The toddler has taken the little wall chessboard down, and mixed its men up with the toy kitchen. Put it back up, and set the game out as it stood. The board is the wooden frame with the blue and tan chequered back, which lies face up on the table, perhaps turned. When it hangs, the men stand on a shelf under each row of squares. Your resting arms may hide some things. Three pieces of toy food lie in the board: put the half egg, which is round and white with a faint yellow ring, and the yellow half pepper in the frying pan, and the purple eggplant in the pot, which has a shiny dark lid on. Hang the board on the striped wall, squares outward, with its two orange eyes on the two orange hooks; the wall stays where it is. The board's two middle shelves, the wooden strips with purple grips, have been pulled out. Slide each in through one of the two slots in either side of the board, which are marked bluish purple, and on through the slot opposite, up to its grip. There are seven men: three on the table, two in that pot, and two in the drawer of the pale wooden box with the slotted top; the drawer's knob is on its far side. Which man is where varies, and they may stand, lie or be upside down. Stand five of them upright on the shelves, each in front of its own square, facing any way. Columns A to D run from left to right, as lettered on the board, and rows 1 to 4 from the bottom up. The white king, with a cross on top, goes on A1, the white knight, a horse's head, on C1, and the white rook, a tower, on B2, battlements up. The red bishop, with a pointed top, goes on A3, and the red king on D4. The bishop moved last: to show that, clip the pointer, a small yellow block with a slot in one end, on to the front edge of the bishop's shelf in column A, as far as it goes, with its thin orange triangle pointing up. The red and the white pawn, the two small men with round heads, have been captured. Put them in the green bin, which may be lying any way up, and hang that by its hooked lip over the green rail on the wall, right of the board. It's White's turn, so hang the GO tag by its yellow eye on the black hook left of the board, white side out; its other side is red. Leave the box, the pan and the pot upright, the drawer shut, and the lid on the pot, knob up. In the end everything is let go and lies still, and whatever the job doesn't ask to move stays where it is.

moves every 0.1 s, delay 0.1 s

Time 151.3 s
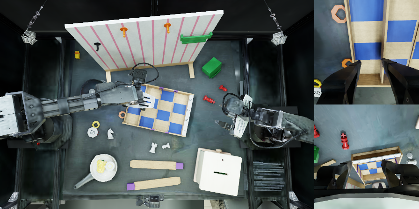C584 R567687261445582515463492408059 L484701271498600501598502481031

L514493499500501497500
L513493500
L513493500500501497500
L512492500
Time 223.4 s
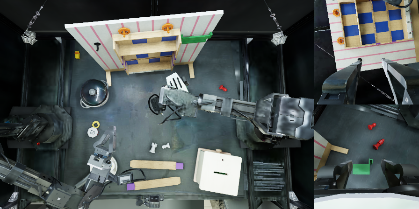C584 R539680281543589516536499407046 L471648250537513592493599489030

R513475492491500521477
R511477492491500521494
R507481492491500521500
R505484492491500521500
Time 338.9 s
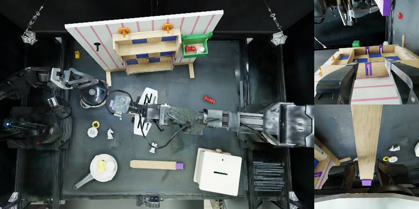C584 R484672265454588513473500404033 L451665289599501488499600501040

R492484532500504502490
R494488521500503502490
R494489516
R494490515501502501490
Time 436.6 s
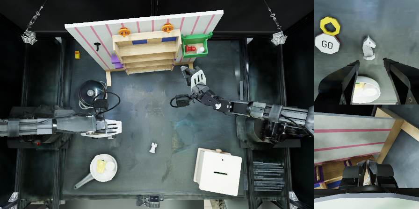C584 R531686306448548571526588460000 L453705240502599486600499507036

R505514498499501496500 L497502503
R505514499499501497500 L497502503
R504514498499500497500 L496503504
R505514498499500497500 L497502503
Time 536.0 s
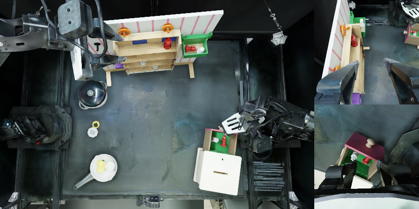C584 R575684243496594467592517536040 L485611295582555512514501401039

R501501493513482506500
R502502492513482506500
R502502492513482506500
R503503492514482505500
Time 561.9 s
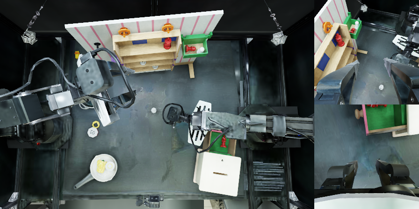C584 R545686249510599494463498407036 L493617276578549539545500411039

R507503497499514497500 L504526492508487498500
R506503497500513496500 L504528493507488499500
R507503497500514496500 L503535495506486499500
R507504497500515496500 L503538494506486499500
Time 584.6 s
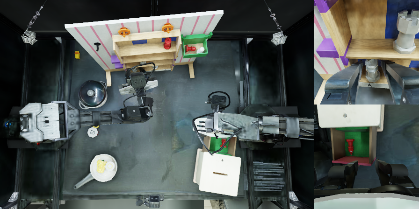C584 R561685239523596486404525515029 L480689312476526594597503524026

R529510479506498500500 L504497468
R527513487505499500500 L505496470
R524513491504500501500 L502489470500505499500
R523514493503500500500 L497480468499508499500
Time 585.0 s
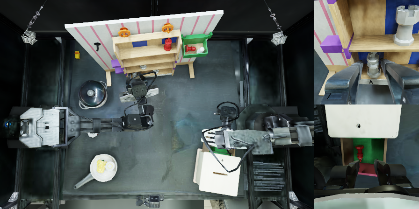C584 R569689233523597493404524516029 L481688302477526594597504522026

R518512495 L496480474499507498500
R510507498 L494475476498510499500
R504503500 L490470480497513500500
R502501501 L489467480497515500500
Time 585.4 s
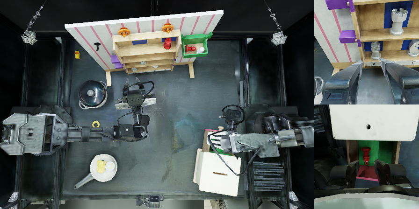C584 R573692232523597494404524516029 L479680295487528595599503512026

L490466478498516500500
R502501501 L490466477498516500500
R502501500 L490467479498515500500
L490468479498516500500
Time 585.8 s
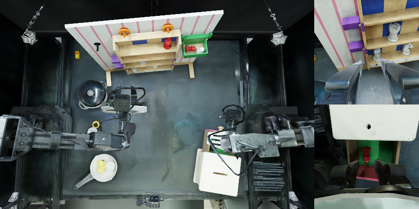C584 R573692232523597494404524516029 L476668288504532595600503495026

L490468479498516500500
R502501500 L490470479498516500500
L490469478498516500500
L490469477498516501500
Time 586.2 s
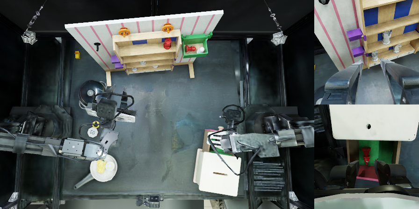C584 R574692232523597494404524516029 L472656282521534592597502477026

L491471478498515501500
L491473478498515501500
L492476480498514501500
L494479482498513500500
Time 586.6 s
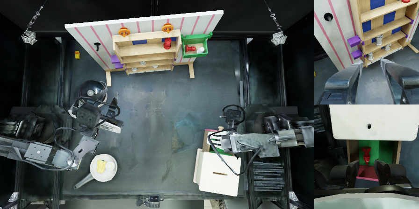C584 R574692232523597494404524516029 L468644275535537586592501462026

L496484484499511501500
L499491488499508501500
L500493489499506501500
L501493489499506500500
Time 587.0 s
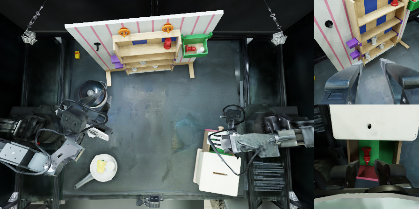C584 R574692232523597494404524516029 L466640272542539582589501454026

L501491490500506500500
L502492491500505500500
L503494491500505500500
L503494491500505500500
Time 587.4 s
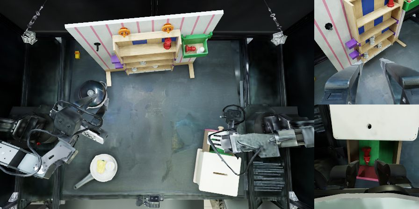C584 R574692232523597494404524516029 L465637271546540580586501450026

L503494491500505500500
L503494491499504500500
L503497492500504500500
L504498493
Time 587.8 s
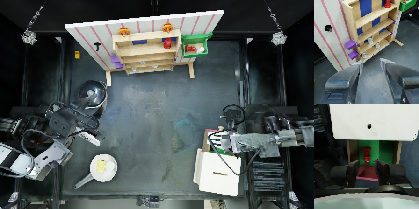C584 R574692232523597494404524516029 L465635270548540578585500447026

L505500494
L505502495
L505502495
L505502495
L505502495
L505501495
L505502495
L505502495
L504501496
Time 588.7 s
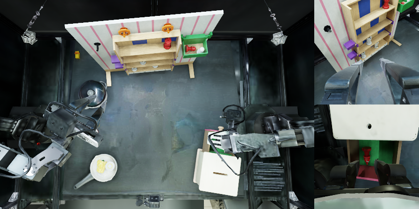C584 R574692232523597494404524516029 L465634269550540577584500446026

L503501497
L502501498
L502500498
L502501498
L502500499
L502501499
L502501498
L502501499
L502500499
L502501498
L502501499
R502508500 L502500499
R504517499 L502500499
R504521498 L502501499
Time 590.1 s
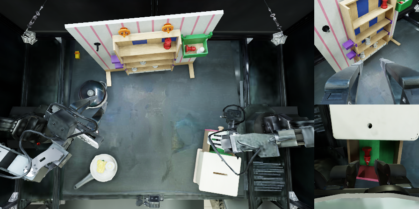C584 R575694232523597495404524516029 L465634269550540577584500445026

R504522498 L502501499
R503515499 L502501498
R503513499 L502500499
R503513499 L502501498
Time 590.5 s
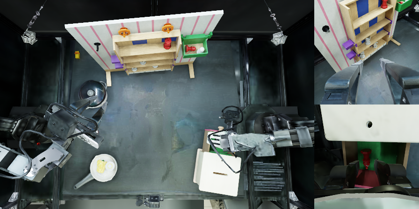C584 R576700232523597495404524516029 L465634269550540577584500445026

R503513499 L502501499
R502509499 L502501499
R502508499 L502500499
R503508499 L502500499
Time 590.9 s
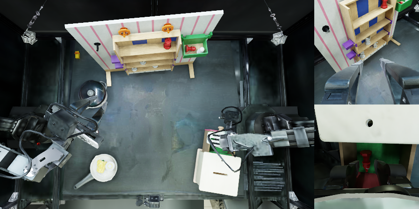C584 R576703231523597495404524516029 L465634268550540577584500445026

R502509499 L502501499
R503509499 L502501499
R503509499 L502501499
R502506499 L502501499
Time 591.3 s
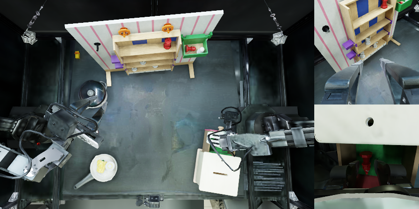C584 R577706231523597495404523516029 L465634268550540577584500445026

R500503499 L502501499
hold
hold
hold
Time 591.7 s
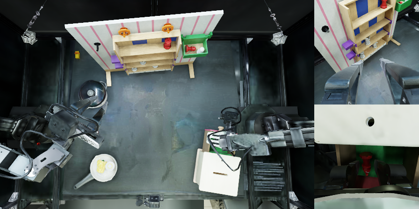C584 R577706231523597495404524516029 L466635268550540577584500445026

R501501500500500500471
R501501500500500500471
R501501500500500500483
R501501500500500500483
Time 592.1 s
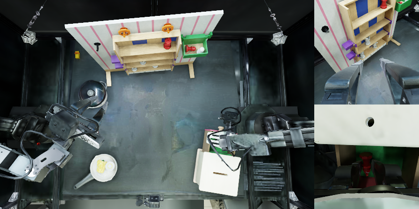C584 R577706231523597495404524516018 L466635268550540577584500445026

R501501500500500500483
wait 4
R499487500
R498474501
R495462501
R491457501
R484458506503499502490
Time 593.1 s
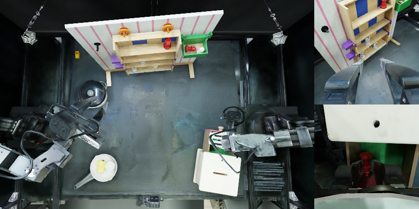C584 R578697231525597495404525515018 L466635268550540577584500445026

R478460511507498503490
R470469518512497505490
R465476522516496506490
R471485518513496504490
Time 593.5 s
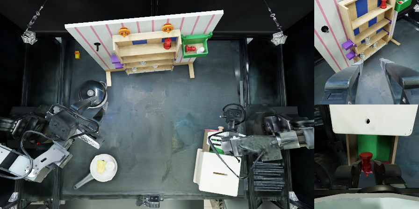C584 R570687236521597508403520515018 L466635268550540577584500445026

R470487518514496504490
R466486521516495505490
R472487517513496505490
R471487518514495505490
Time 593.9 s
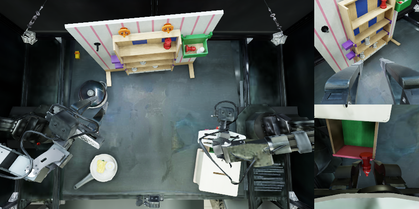C584 R561684242517595525402515511018 L466635268550540577584500445026

R467485521516495505490
R471487517513496504490
R470486518514496505490
R466484521516495506490
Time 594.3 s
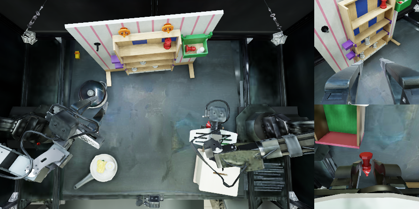C584 R552682248512591541401510508018 L466635268550540577584500445026

R471485517513496505490
R470485518514496505490
R467483522517495505490
R472484518514496505490
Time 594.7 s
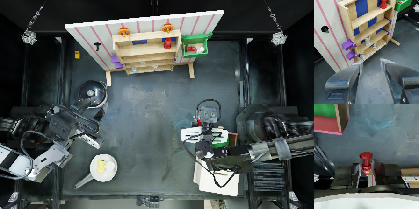C584 R542679255506582557400505503018 L466635268550540577584500445026

R471483518514496506490
R467481520516495506490
R471483517513496505490
R470482518514496506490
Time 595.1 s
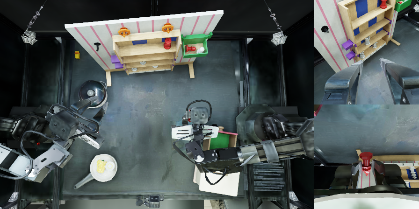C584 R533676261500572569400502497018 L466635268550540577584500445026

R467480522516495507490
R472482519514496506490
R471481520514496506490
R467478524516496507490
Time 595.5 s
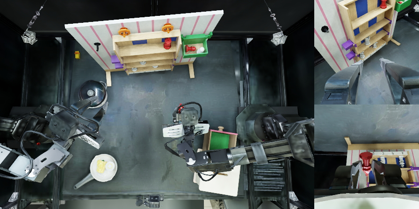C584 R524672266492560580400499490018 L466635268550540577584500445026

R473481521514497506490
R472479522514497506490
R467477524516496507490
R473480521514496506490
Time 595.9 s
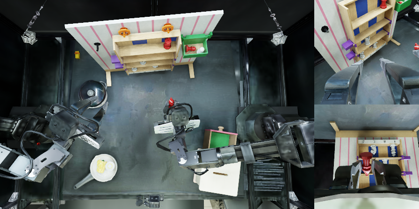C584 R515669272485544588401497484018 L466635268550540577584500445026

R472478522514496507490
R468476524517496507490
R474478522514497506490
R473477522514496506490
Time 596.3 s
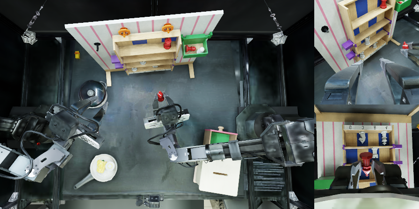C584 R505666278478528593403497478018 L466635268550540577584500445026

R469474523516495507490
R474477521514497507490
R474476522515497507490
R470472523517495508490
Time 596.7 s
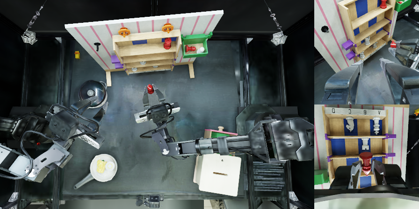C584 R496662284471512595404498471018 L466635268550540577584500445026

R476475521514496507490
R478475520513497506490
R479475519512497506490
R480476518512497506490
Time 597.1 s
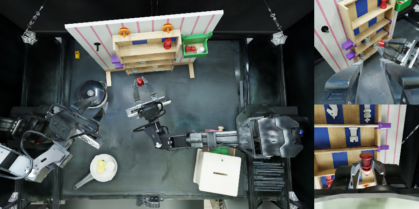C584 R487659289465496594406499465018 L466635268550540577584500445026

R485477516510498506490
R490479516507499506490
R494481516504500505490
R497482516503501505490
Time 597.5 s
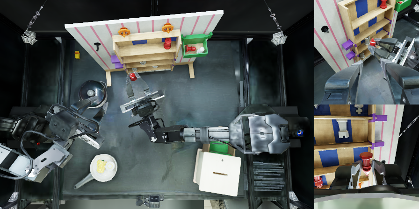C584 R483658293463488592407501462018 L466635268550540577584500445026

R498482515502501505490
R498482514502500505490
R499483514502500504490
R498483515502501504490
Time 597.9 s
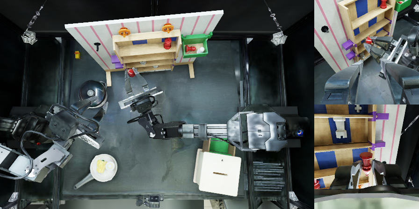C584 R482657296462487592408501462018 L466635268550540577584500445026

R499483512502501504490
R500482510502501505490
R501482507502501505490
R501483506501501504490
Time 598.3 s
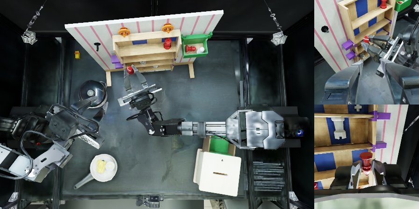C584 R481657298462486591408501462018 L466635268550540577584500445026

R502482506501501504490
R502483506501501504490
R503483506501502504490
R502482506501502504490
R502481506501501505490
R502482505501501504490
R503483506502502504490
R502483506502501504490
R503483506502501504490
R503483506501501504490
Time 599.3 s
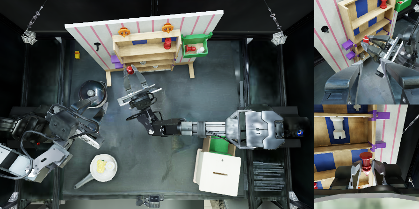C584 R481657297462486591408500461018 L466635268550540577584500445026

R502484506501501504490
R503483506501502504490
R503483510500502503490
R503481514499502503490
R503480516499502503490
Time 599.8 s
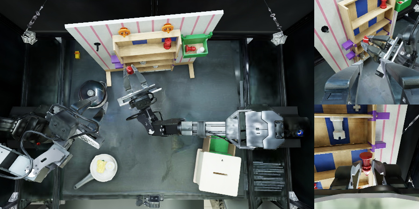C584 R481658298462487591408500461018 L466635268550540577584500445026

R504479513500502503490
R504477513500502504490
R503476512500502504490
R504474514500502504490
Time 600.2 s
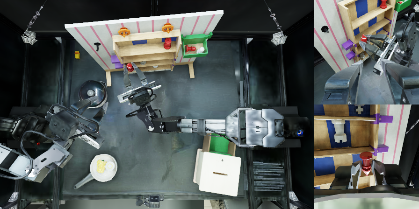C584 R481659301462489592408501462018 L466635268550540577584500445026

R505474515500503504490
R504474512500502505490
R504474508501502505490
R504474508501502505490
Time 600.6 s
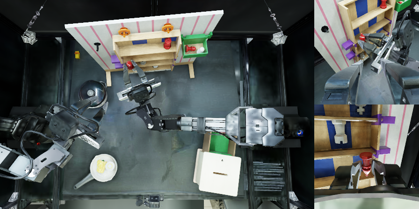C584 R481659302462491592407502462018 L466635268550540577584500445026

R505473508502502505490
R505473507502502505490
R505474507501502505490
R505474507501502505490
R505474507502502505490
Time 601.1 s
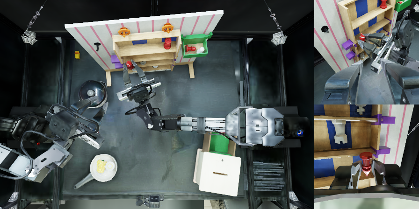C584 R481659302463491592407502463018 L466635268550540577584500445026

R504473507502502506490
R504473507502502506490
R505474507502502505490
R505475507502501505490
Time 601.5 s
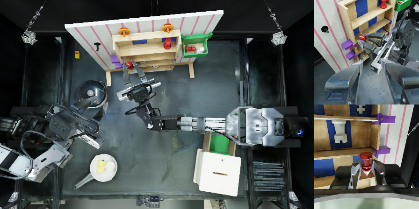C584 R480658302463491592407502463018 L466635268550540577584500445026

R504475507501501505490
R504475507502502505490
R505475507502502505490
R500500500500500500490
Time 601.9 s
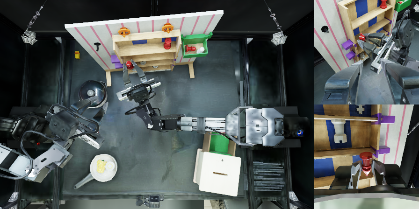C584 R480658302463491592407502463018 L466635268550540577584500445026

hold
R501496501
R502490502
R502488502
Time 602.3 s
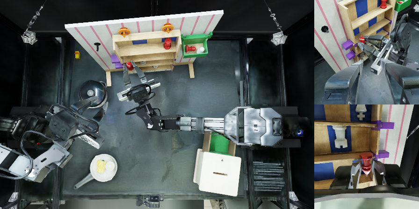C584 R480661302462493592407504462018 L466635268550540577584500445026

R502488502
R501487501
R502487499
R502488496
R502487494
R502488492
R502489491
